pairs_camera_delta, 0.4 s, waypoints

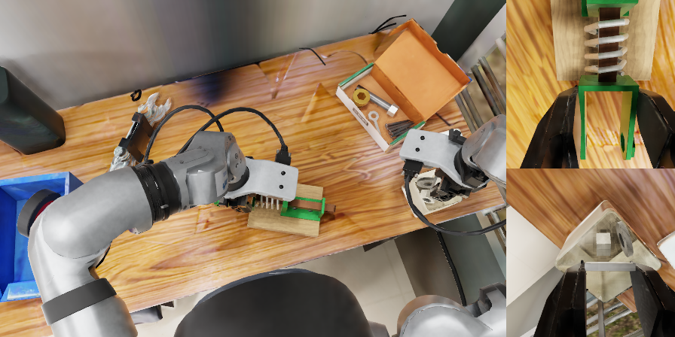R 293 27 651, 0 32 95, 45 -84 29, 31. L -7 44 668, 23 34 91, -16 94 -31, 38. Camera 698, 0 -31 -95

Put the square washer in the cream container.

R: position x=+1 y=+1 z=+8 rotation rx=-0.1 ry=+0.0 rz=+0.1 grip=-7 | L: position x=-1 y=-1 z=+0 rotation rx=+0.1 ry=-0.1 rz=+0.0 grip=-38
